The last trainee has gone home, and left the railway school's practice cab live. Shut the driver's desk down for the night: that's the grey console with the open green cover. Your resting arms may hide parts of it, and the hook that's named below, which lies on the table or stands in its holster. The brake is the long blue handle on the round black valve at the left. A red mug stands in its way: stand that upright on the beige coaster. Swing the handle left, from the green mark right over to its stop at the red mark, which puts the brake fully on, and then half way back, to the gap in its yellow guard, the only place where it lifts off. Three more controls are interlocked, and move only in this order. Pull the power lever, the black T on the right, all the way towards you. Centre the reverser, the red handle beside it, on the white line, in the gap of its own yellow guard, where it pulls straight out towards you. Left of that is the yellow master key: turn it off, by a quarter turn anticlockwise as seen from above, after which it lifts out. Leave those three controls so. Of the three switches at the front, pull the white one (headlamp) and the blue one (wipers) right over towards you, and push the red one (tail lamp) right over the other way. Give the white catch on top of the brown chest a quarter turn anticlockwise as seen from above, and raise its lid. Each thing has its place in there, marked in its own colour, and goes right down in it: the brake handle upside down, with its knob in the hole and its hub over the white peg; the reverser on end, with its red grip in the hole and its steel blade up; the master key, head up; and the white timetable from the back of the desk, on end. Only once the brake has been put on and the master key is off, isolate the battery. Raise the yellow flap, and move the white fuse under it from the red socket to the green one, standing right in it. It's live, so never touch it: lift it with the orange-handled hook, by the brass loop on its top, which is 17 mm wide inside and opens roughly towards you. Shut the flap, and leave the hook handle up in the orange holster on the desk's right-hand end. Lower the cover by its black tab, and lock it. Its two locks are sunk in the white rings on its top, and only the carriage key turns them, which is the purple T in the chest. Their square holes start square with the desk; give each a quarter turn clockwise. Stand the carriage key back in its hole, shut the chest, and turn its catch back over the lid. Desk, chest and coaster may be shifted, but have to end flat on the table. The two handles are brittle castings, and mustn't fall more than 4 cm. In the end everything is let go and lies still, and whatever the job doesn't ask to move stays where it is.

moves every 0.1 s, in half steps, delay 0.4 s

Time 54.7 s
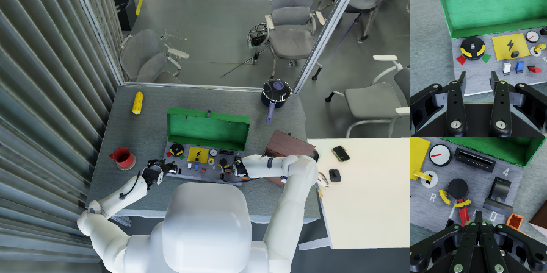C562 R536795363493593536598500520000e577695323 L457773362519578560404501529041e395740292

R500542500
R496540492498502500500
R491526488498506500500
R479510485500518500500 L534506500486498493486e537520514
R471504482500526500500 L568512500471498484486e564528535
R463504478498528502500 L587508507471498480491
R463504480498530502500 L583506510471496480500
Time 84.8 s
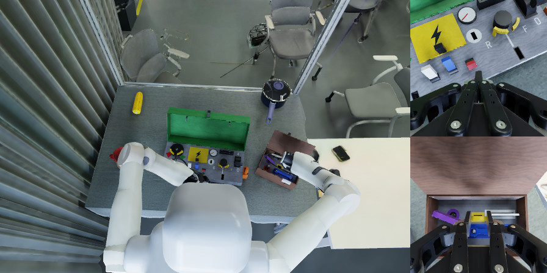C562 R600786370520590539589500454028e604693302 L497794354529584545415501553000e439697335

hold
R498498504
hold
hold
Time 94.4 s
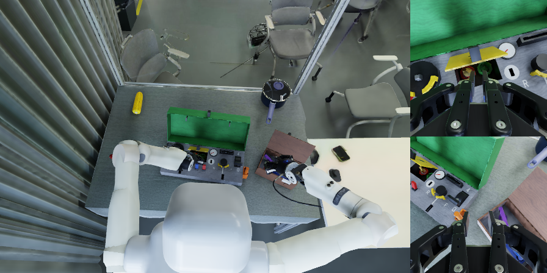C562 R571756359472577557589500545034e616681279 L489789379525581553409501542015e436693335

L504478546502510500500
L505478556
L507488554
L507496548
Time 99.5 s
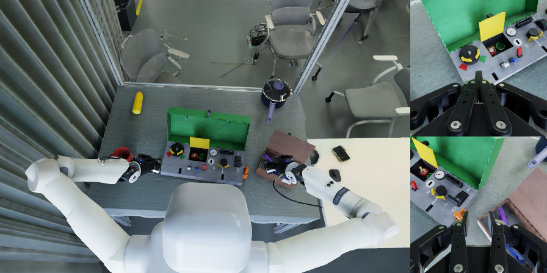C562 R571756359472577557589500545034e616681279 L448761360541574554420500560000e388669310

R457578476521484515500
R450606459519480515500
R452604461519482513500
R459594474513486509500
R463584488506490506500
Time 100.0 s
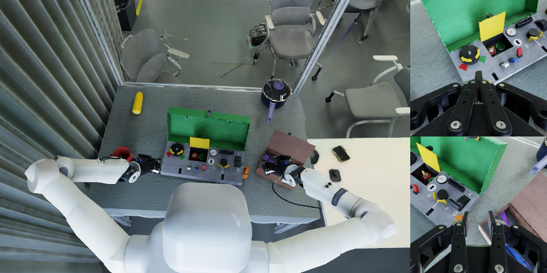C562 R568760359466571562588500548034e616683280 L448761360541574554420500560000e388669310

R468570510502494502500e474558537
R469560522e472554534
R473546527
R473536527
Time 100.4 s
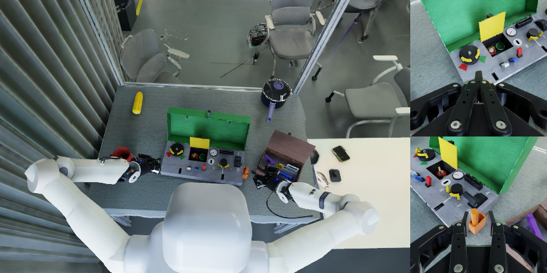C562 R559778354453559566582500558034e613694288 L448761360541574554420500560000e388669310

R483518517500500502467
R490506505500500502467
R498500502500500500479
R498500502500500500486
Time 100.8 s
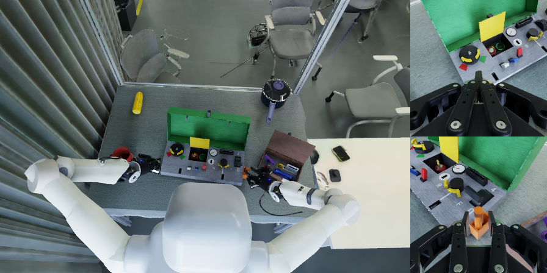C562 R554789359452558566581500559034e608703295 L448761360541574554420500560000e388669310

R500500502500500500486
R500500502500500500486
R500476500
R498452500
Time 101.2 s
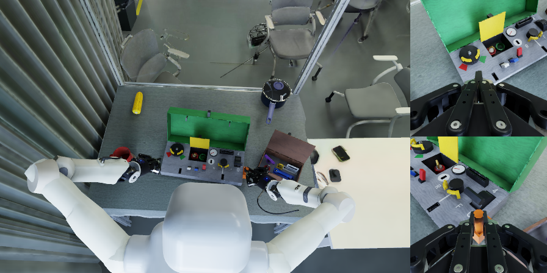C562 R552791360452558566581501559015e606704296 L448761360541574554420500560000e388669310

R500430504
R502422504
R502420506
R502422506
R502436504e518478467
R502448502e514486471
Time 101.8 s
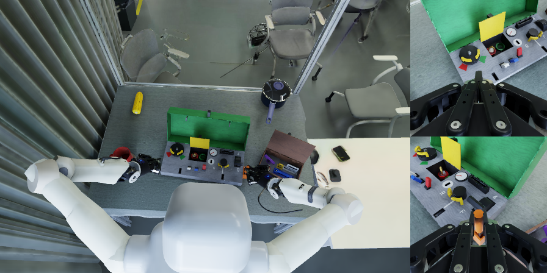C562 R552781360452559565581501559015e609699294 L448761360541574554420500560000e388669310

R502474498
R500490500
hold
hold
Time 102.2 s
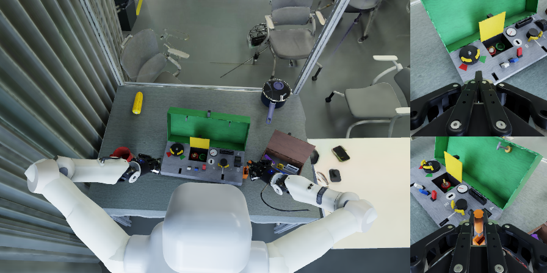C562 R552768360452558565581500559015e613693288 L448761360541574554420500560000e388669310

R454488504
R408478509498502504490
R381482516500504506490
R385496520500508502490
R381506516498508502490
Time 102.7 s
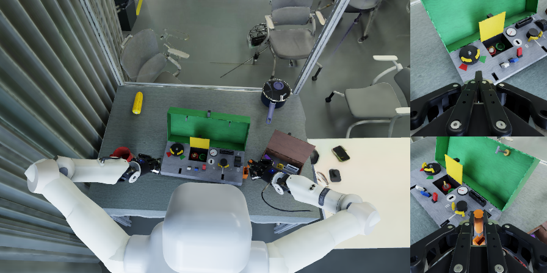C562 R551766360453558566581500558015e612692288 L448761360541574554420500560000e388669310

R381506516500508502490e426560570
R381508516500508502490e417564565
R383512516498510502490
R383508518498510500490
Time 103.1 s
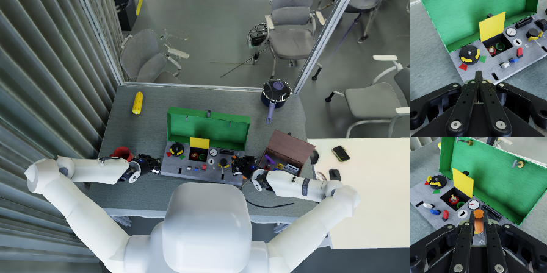C562 R530763365456558569585502552015e604697301 L448761360541574554420500560000e388669310

R381506520500510502490
R391516526500510502490
R399528527500512502490
R428540532500510500490e410546509
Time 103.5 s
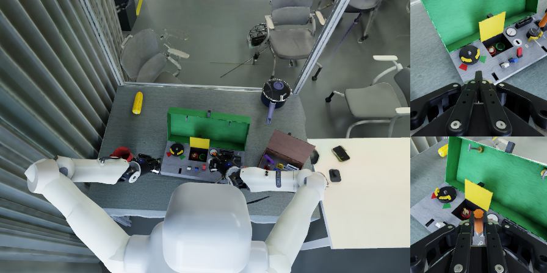C562 R508765369462558572589502545015e586707315 L448761360541574554420500560000e388669310

R450548533500508498490e432548496
R473550523498508500490
R477536519500506502490
R489518513
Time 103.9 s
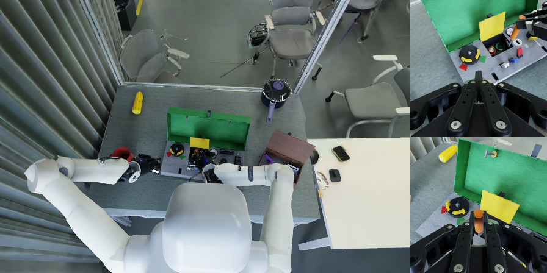C562 R487768376468557576593502538015e565715322 L448761360541574554420500560000e388669310

R494506502
hold
hold
R500516500
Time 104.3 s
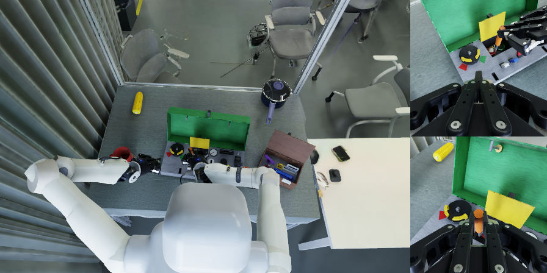C562 R482776381472557577594502533015e555722321 L448761360541574554420500560000e388669310

R500534498
R500546496
R500546496
R506526506
R511510517
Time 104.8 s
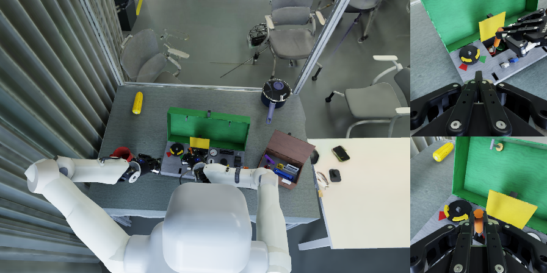C562 R481779381472557577594503533015e554723321 L448761360541574554420500560000e388669310

R513500525
R516498529
R511490517
R506482508
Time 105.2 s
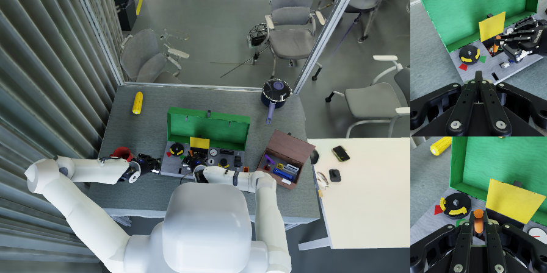C562 R482785382471557577594503533015e553727319 L448761360541574554420500560000e388669310

R502476502
R502474502
R502470502
R502466502
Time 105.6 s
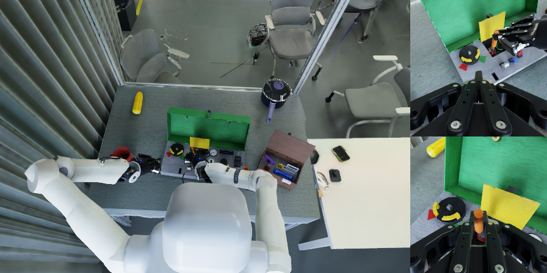C562 R483785385472557577594503533015e553726320 L448761360541574554420500560000e388669310

R508472502500496500490
R514480501500492500490
R526490501500486498490
R534496498500480498490e554490493
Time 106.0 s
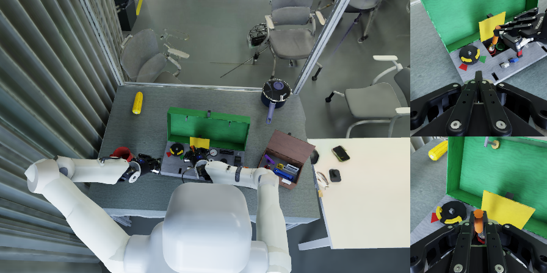C562 R483779385472557577594503533015e555723321 L448761360541574554420500560000e388669310

R540498498500480498490e557490489
R538502496500482500490
R528500497500486500490
R524498501500488500490
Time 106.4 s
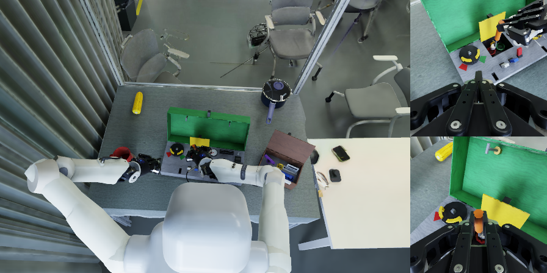C562 R486776385465557574591503541015e561719322 L448761360541574554420500560000e388669310

R518498499502490500490
R520498501502492498490
R514498499500492500490
R512504499500494500490
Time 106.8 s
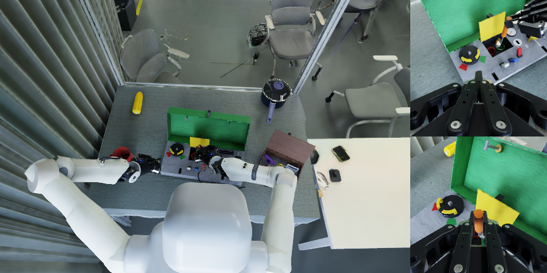C562 R492776384456558569585503552015e570717320 L448761360541574554420500560000e388669310

R512510499
R510510501500498498490
R506508502
R504502502
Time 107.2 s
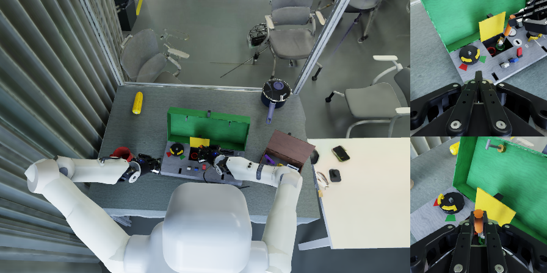C562 R495776384451557566582503558015e573716319 L448761360541574554420500560000e388669310

hold
hold
hold
R502508498
